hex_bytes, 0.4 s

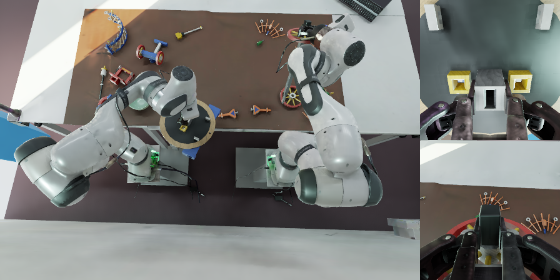R 403 755 684, -9 58 81, 100 4 8, 23. L -107 967 353, -5 99 -10, -45 -12 -88, 33. Camera 1142, 0 97 25, 100 0 0

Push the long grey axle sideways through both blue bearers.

7036F1A0F7855F38F8FFD800800800800800800FFE
